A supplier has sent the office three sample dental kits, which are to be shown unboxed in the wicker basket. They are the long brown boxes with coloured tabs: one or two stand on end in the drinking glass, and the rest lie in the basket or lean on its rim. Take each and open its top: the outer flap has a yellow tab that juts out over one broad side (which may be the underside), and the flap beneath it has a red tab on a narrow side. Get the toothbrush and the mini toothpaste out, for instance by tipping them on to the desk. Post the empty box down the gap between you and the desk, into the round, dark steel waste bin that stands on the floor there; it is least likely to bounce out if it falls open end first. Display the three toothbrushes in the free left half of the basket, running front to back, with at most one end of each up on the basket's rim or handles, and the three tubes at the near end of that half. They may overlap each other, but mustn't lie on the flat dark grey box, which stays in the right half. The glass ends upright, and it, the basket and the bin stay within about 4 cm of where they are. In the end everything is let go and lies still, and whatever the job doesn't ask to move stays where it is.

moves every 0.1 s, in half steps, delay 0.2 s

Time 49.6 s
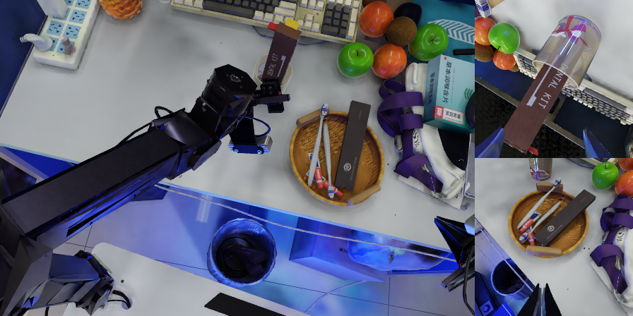C572 R592643271457560568584498554000 L523650337548552571414544525064

R497496484 L518488528544512540500
R496498495 L508486516524506521500
R497498499 L503488509512502509500
R497498499 L499490504
R497496499 L499492504
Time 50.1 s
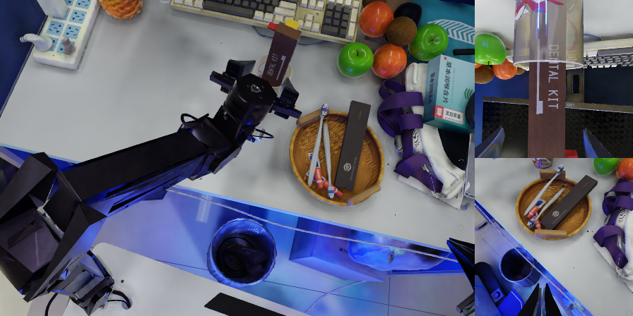C572 R593641264459563565585501553000 L527651342542542580411502546064

R497496499 L499492504
L499492504
L499494504
L501496502
hold
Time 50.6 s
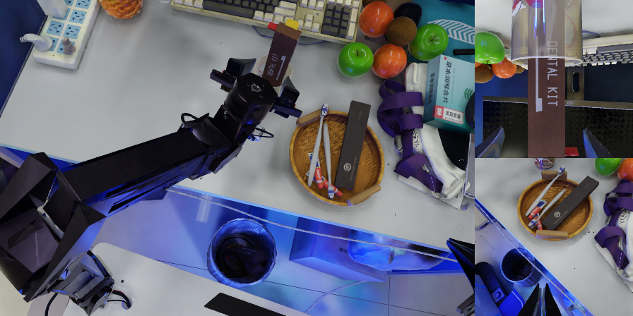C572 R593641264458563565584502553000 L528650343542541581411501546064

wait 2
L510514516
L518526532499504498500
L523536541499506498500
L525534546501506497500
L525524540501506497500
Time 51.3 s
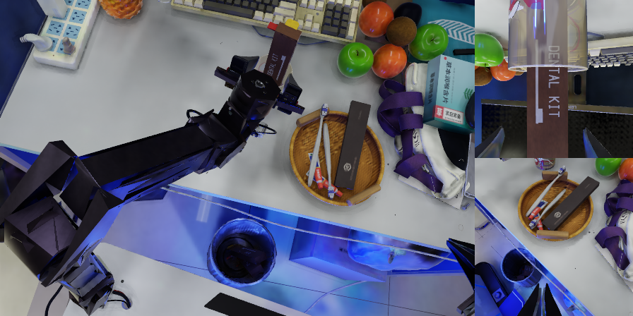C572 R593641264458563565584502554000 L530654347542541581411501546064

L520516533
L518510528
L516512526
L511510513499502498464
L504504505499502498464
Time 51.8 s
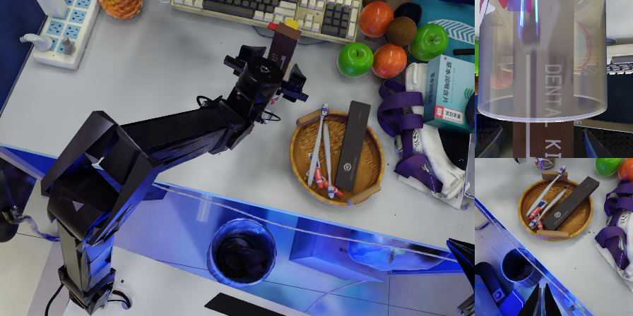C572 R593641264457563565584502554000 L535659356544540580412501548064

L502498499499502498478
L502498499500502500485
L502498499500502500485
L502498499499500498485
hold
hold
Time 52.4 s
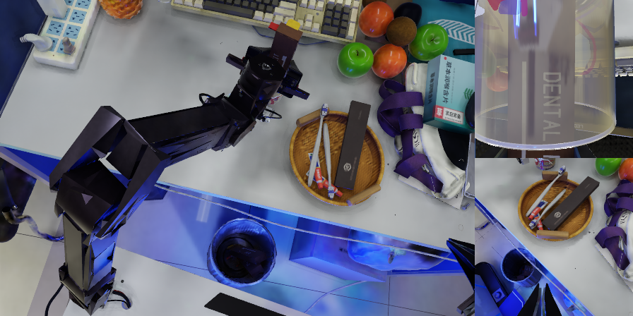C572 R593641264457563565584502554000 L535660357545540580413501549044

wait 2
L500476500
L497454499
L497428497
L497416497
L496406495
L495400493
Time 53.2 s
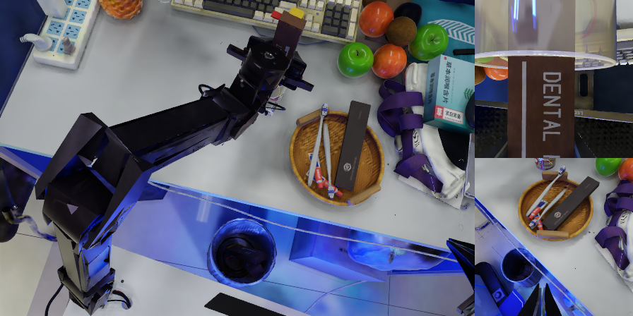C572 R593641264457563565584502554000 L535651357545540580412502548044

L495416493
L495440493
L495476493
L496494495
L497500497
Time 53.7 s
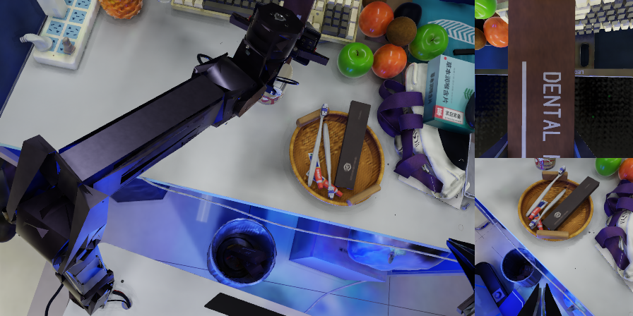C572 R593641264457563565584502554000 L535631357545539580413502549044

hold
L497496499
L497496499
L497496499
hold
hold
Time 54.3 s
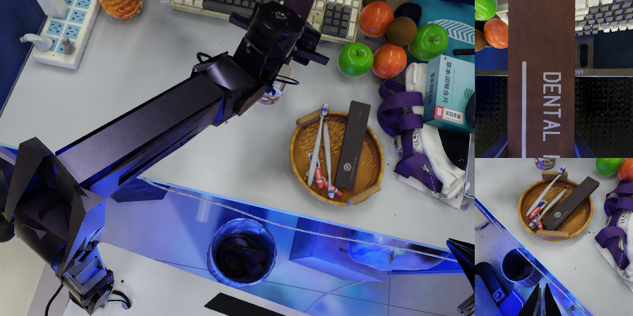C572 R593641264457563565584502554000 L535631357545540580412502548044

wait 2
L506506500487496488490
L510512499474492475490
L522522497453482457490
L528536495436476444490
L526542489423468438490
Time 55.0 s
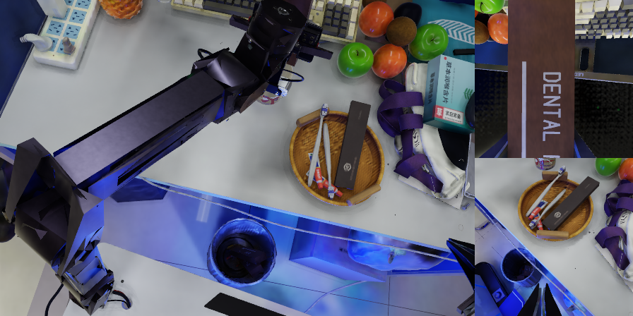C572 R593641264457563565584502554000 L536630356546543578411516543044

L524544483418464435490
L521542480417456438490
L518542479414452441490
R495504521510490492500 L514538474414448447490
R490506544519480483500 L513538470413446450490
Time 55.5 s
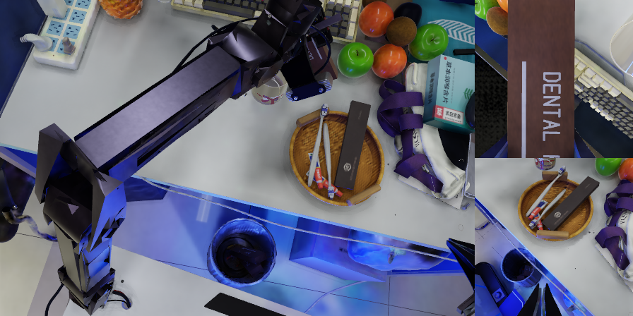C572 R593641264457563565584502554000 L541637354550561562427568493044

R481508579537466466500 L510536467413442456490
R477512603550456455500 L507534466413440458490
R461510613561452449500 L505532460414436464490
R446506614566450447500 L505528460412434467490
R426498604571452450500 L502524457412430471490
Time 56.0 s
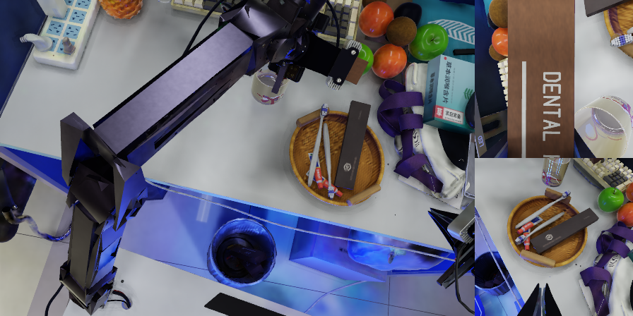C572 R587643279452556567566473570000 L543642348551575541472560425044

R416496595575456453500 L501522453411430476490
R402490577577458459500 L499518454413428482490
R395486564578462462500 L498518452413426486490
R392482544576466469500 L496516453416428491490
R394480530573470472500 L496512453420430494490
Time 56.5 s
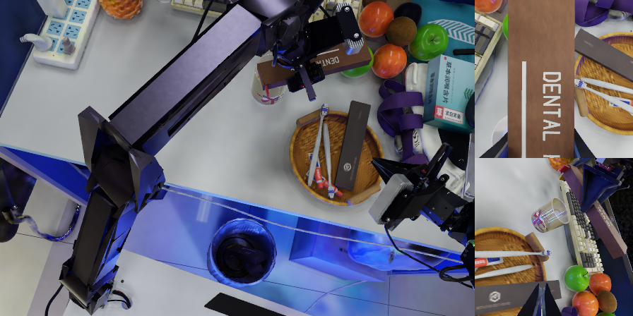C572 R566645300439537570519421558000 L544645340551584518530502405044

R417478518559480480500 L497508461437446496490
R443480513546488486500 L496508470453462499490
R476486510527496493500 L499506484474480498490
R496492508512502498500 L500508489485492499490
R504492505506504500500 L502508493494500500490
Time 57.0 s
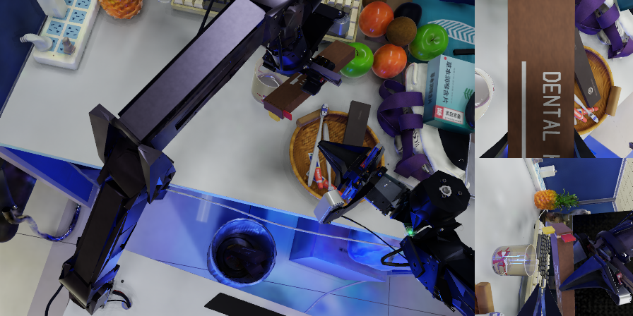C572 R544643305428518567495402520000 L543646332550587501566463435044

R504494505 L500506494
R504496505 L501506496
R504496505 L501506496
R503498503 L501506496
hold
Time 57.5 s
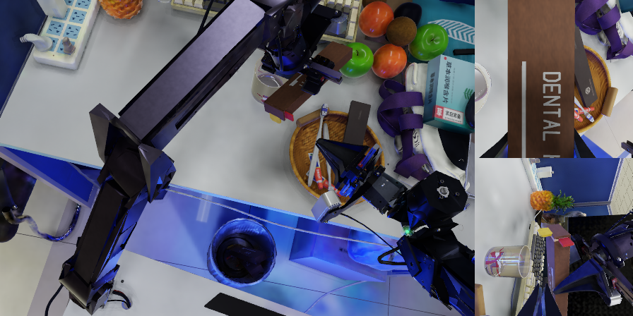C572 R544642305428516568494402517000 L543646332550587499568461438044

hold
hold
hold
R482504521498500501500
R464510542
R455514552
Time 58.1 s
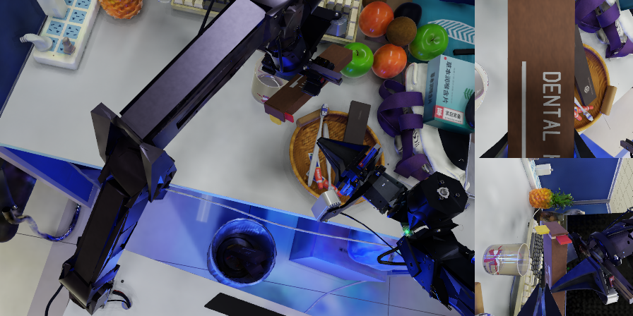C572 R544643306429516568494402516000 L543647331550587498567460438044

R455514552
R459512546
R463512538
R468506518
R473498497
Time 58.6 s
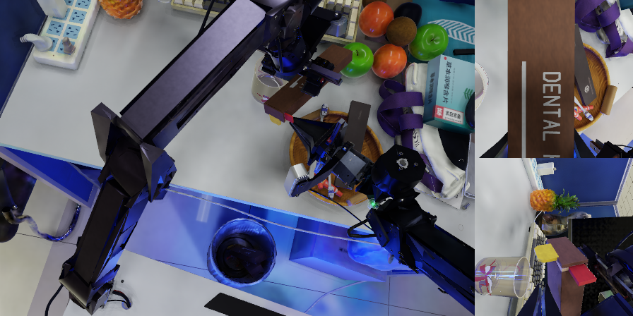C572 R533647317429517568493402517000 L543647331550587498567460438044

R476490485
R476488479
R471480478
R468472481
R471466491
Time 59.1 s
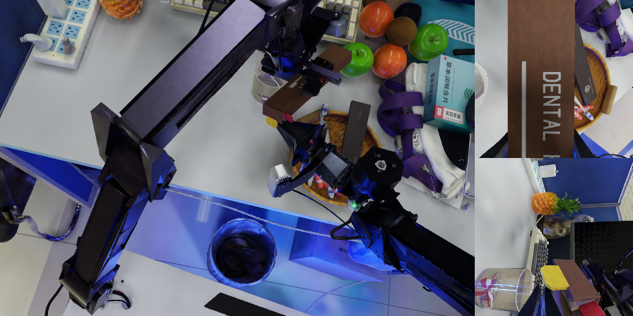C572 R527648316429517569493402518000 L543647331550587498567460438044

R473462497
R479452507
R484446514
R499456504
R510466492
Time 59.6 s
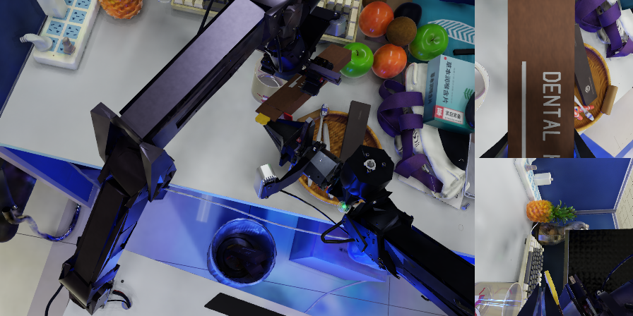C572 R521642315429518568493402518000 L543647332550587498568460438044

R539468478
R561470468
R567480485
R561490506
R541502522
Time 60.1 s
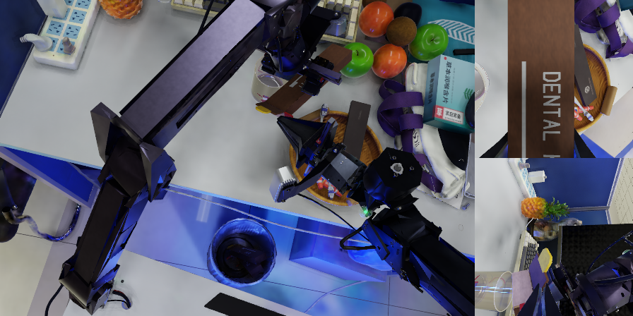C572 R528635312429516569494402517000 L543647332550587498567460438044

R526506531
R498510530
R483512525
R474504505
R477496489
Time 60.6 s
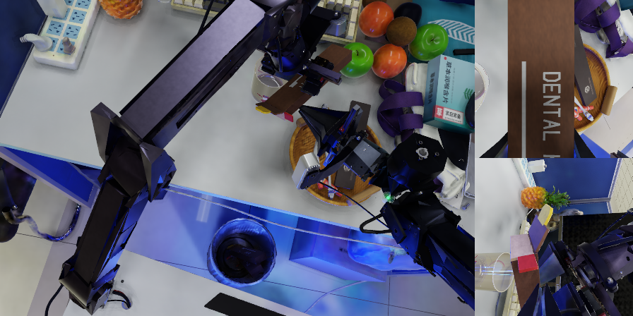C572 R535637318429517569494402518000 L543647332550587498567460438044

R480494479
R481498475
R479504471 L501498504
R479510471 L503498503
R490514478 L503498503
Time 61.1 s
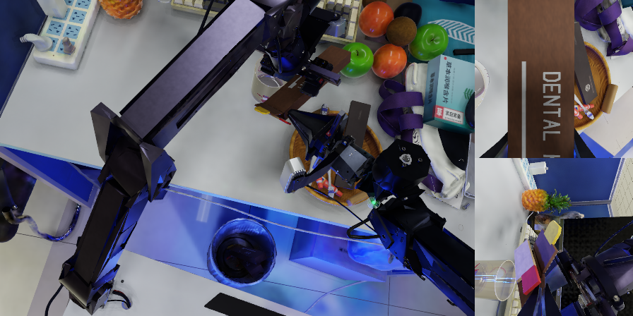C572 R531638315430516569494402517000 L542647331549587498568460438044

R499512484
R505510485
R509506484
R537498472
R563490463
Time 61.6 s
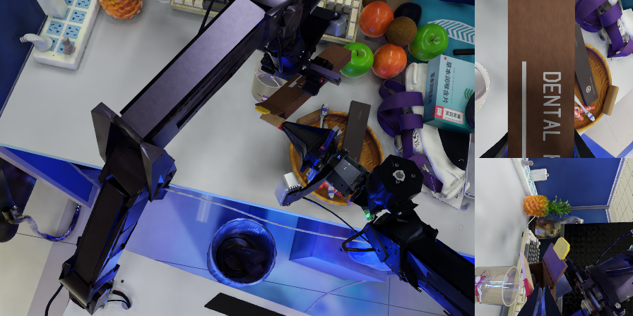C572 R530640311429515569494401515000 L543647332549587498568460438044

R545486476
R514492491
R498500494
R499500496
hold
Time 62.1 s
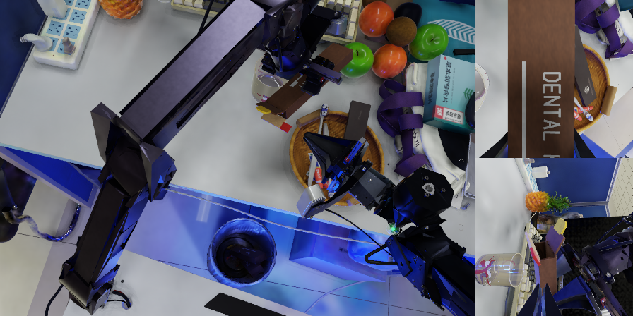C572 R538639306429516569495402517000 L543646332550587498567460438044

hold
hold
hold
hold
hold
hold
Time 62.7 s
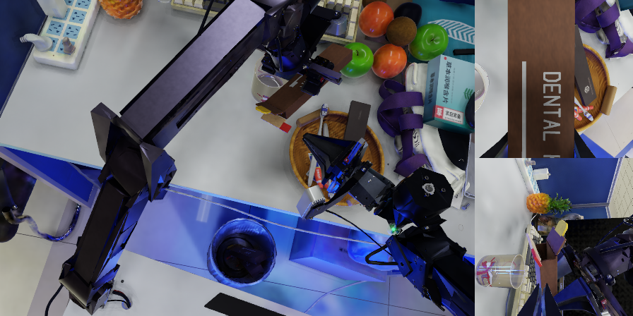C572 R538639306429516568494402517000 L543647332550587498567460438044

R522498484496502499500 L514522510505484509490
R544496468492504501500 L528542520511468519490
R584502473470516511500 L554564534526444525490
R615516483445528519500 L568574544539424527490
R629524476427538528500 L563560535553422513490
R625528465421540534500 L548548522563430499490
R616522445421544540500 L522510509568456487490
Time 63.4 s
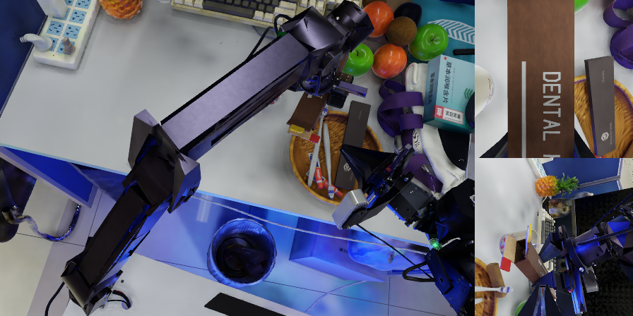C572 R556639301437527573505408538000 L553660335530592527590482460044

R610522428423548546500 L508470504569480480490
R595514408425552552500 L503444497569492478490
R580510396424554556500 L501436496567494481490
R557504389431554558500 L501442491559496486490
R537502388436554558500 L501446491550496487490
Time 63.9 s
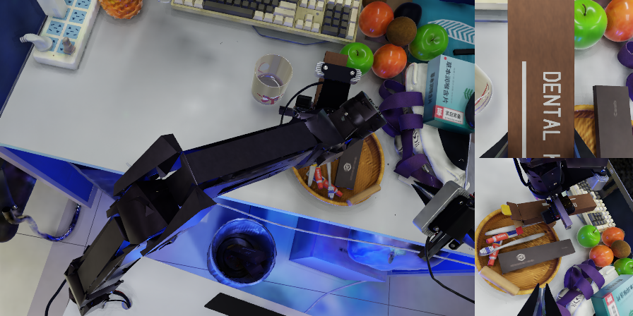C572 R585641285454551572552450569000 L556666332524566571596491475044

R520500412453542546500 L498458501533496491490
R509500435466530535500 L498470507517496494490
R501500466480514522500 L496478508509496497490
R495498487491504512500 L493484505506496498490
R495498498498500507500 L493486505506496498490
